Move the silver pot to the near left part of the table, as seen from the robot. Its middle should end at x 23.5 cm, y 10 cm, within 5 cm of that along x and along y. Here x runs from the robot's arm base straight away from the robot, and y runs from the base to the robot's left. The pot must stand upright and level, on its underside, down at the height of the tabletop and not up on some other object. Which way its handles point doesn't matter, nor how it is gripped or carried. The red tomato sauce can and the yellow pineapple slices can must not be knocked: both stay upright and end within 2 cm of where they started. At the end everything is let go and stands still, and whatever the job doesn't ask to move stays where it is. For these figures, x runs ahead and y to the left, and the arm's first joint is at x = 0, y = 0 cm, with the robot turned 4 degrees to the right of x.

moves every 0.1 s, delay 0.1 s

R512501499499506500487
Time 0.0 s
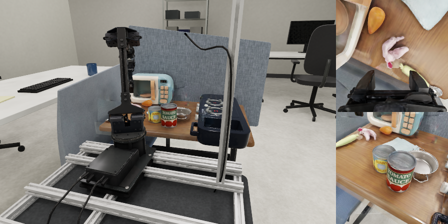C521 R454560482493600507522508403053

R525498497498511500487
R543499494496518500492
R558500492495523500500
R563501487493527500500
R564500484493528500500
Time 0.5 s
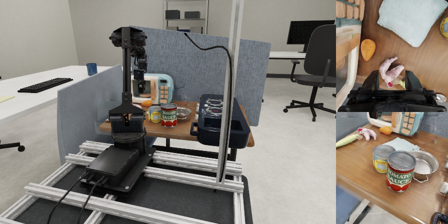C521 R470561481494600505495504400041

R562501481493529500500
R563501478493530500500
R562502475493528500500
R561503474494526500500
R554509474494522500500
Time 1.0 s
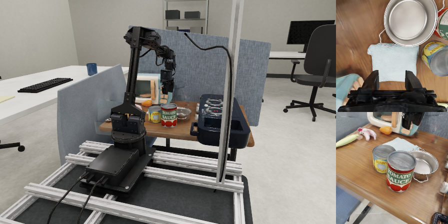C521 R503562471493600497443493418041

R547515475494519500500
R529518483496511500500
R515520490497505500500
R506512495
R502505498
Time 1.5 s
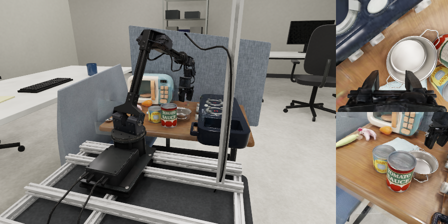C521 R517569464491599493429489431041

hold
hold
R502500498
hold
hold
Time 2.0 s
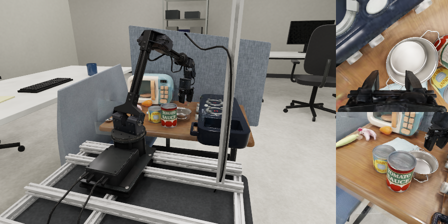C521 R517570464491599492429488431041

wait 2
R502509500
R503519500
R503526498
R502528498
R501522498500500501460
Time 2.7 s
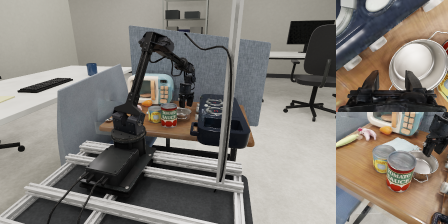C521 R518578464492599493429490431041

R501515498500500501460
R501508498499500501474
R501504499499501501491
R500503499499501501491
R500503499499501501491
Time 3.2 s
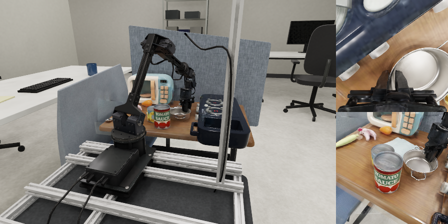C521 R518581464492599493429490430010

R500503499
R500503499
R500503498
R499503499
R500502499
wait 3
R501494502
R502487506
R503477510
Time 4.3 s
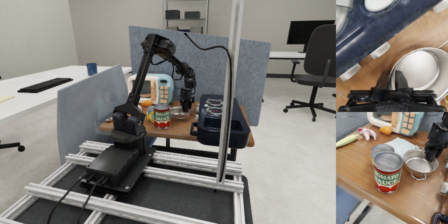C521 R519581464492599492429489430010

R502467514
R501464518503499498491
R498467518503499498491
R497478511
R496487507
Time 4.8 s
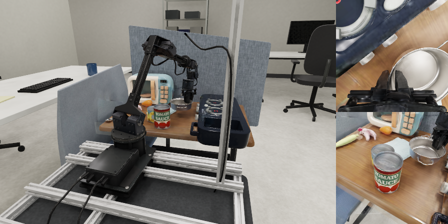C521 R520570469491599491428488432010

R497492503
R498491503
R497491503
R498491503
R498493502
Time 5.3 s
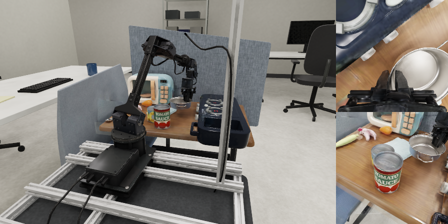C521 R520570470491599491428487432010

R499495501
R500497501
R499498500
R500497500
R500498501
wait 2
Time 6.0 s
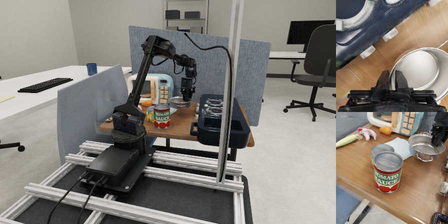C521 R519570470491599491428487431010

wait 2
R490497507
R479496514
R463494522
R452494526
R443496522
R438500517
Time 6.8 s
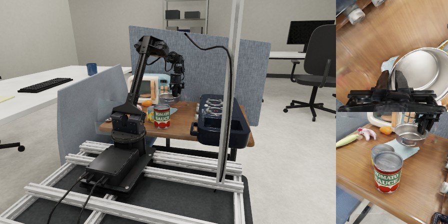C521 R504567479493599491428489432010

R438502501
R438502488
R447503470
R454503459
R470508454
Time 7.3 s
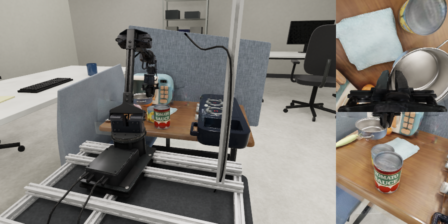C521 R475567473493599490429488431010

R481512455
R491524467
R494533479
R497532490
R498527495
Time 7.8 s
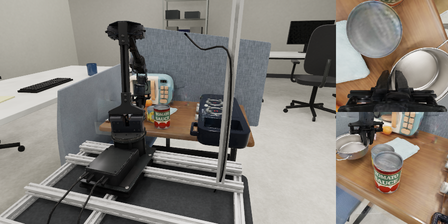C521 R467576458493599493429490431010

R499521498
R499517497
R499511498
R499507498
R499507499
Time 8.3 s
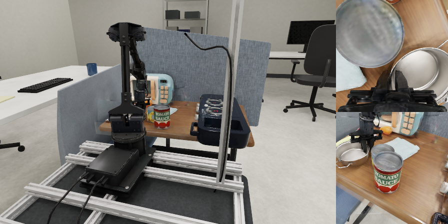C521 R467580458493599493428490431010

R499507499
R499507498
R499507498
R500506499
R500505499
R500504499
R500503499
R500504498499500500521
R500504498499500500521
R500503498499500500516
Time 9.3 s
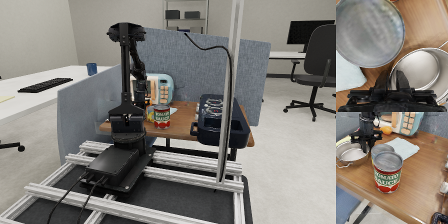C521 R467583457492599491428488432027

R500496501
R500496501
R500497501
R500498501
R500489501501500500508
R500481500500500500508
R500468501501500500505
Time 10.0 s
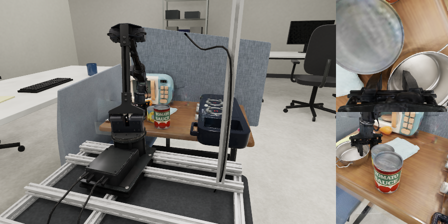C521 R467581456492599490428488432036

R501461501
R501460502
R501464501
R502479501
R502491501
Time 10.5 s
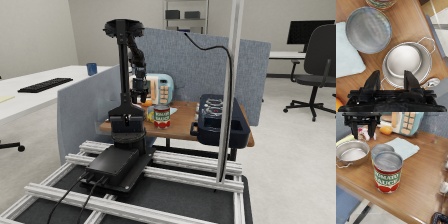C521 R466566457491599492429488430037

R502498500
R502498500
R501498499
R501498500
R502498500
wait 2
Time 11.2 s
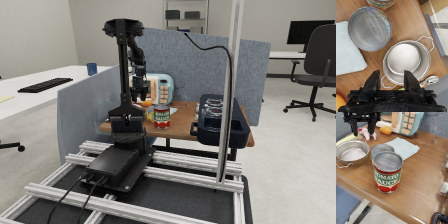C521 R466565457491599492429488431037

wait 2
R503499490501492497473
R506499480504483493473
R509498469507474490484
R509499464508468488500
R510498462509464486500
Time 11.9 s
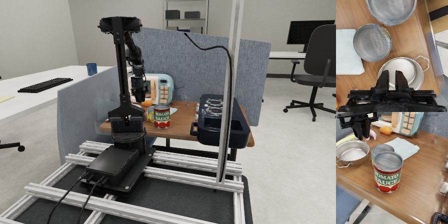C521 R470564448504600497448499415010

R510499462510463486500
R510507468509465487500
R511515476509467488500
R511525487506475491500
R510530495504483494500
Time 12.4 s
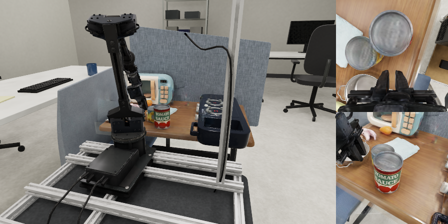C521 R476568433523594523511521403010

R508527499501491497500
R508523498498497499500
R506517499
R506513499
R506508499
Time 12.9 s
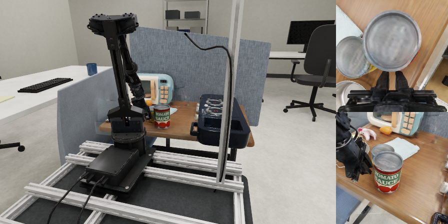C521 R480576434524593528521523405010

R507505500
R507504500
R507503501
R507503500
R507503501
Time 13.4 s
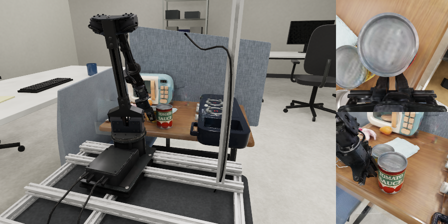C521 R484577434525593527521522405010

R506503501
R506504501
R507503502
R507503502
R507502502
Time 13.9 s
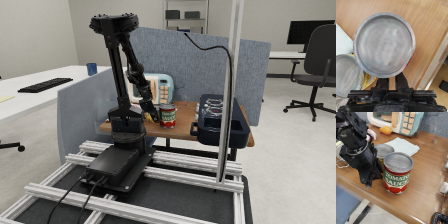C521 R487577434525593526521521405010

R507502503
R504502503
R501503501
R500503501
R500503501
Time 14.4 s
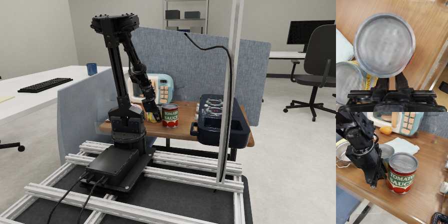C521 R489577434525593526521521404010

R499502501
R499502501
hold
hold
hold
hold
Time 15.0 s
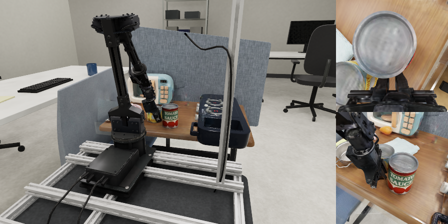C521 R489578434525593526521521404010

R495495498
R490489497
R488478497500500500540
R487468498501500500540
R489462499501499499530
R491461499501499499510
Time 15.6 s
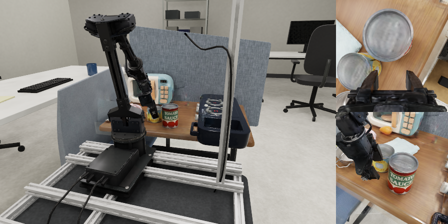C521 R485568433524594524519520404051

R492464500
R493467499
R495481499
R498492499
R498498498
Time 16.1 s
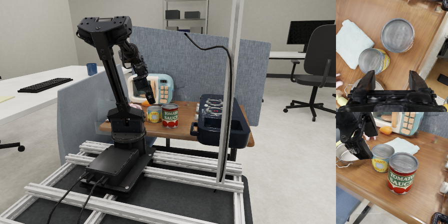C521 R483556434525593526519521404052

R499499498
R499498498
R499499498
R499499499
hold
hold
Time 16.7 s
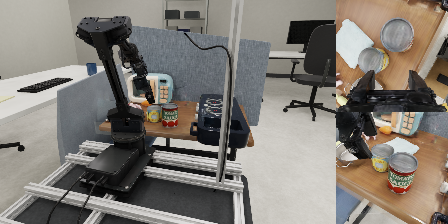C521 R483556433525593526519521404052

hold
hold
hold
hold
hold
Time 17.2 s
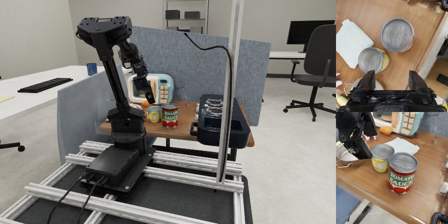C521 R482556433525593526520521404052

hold
hold
hold
hold
hold
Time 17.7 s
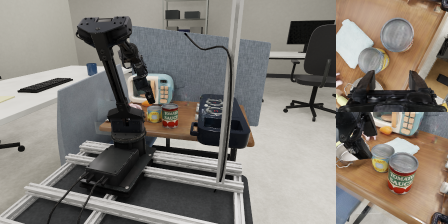C521 R482556433525593526520521404052

done
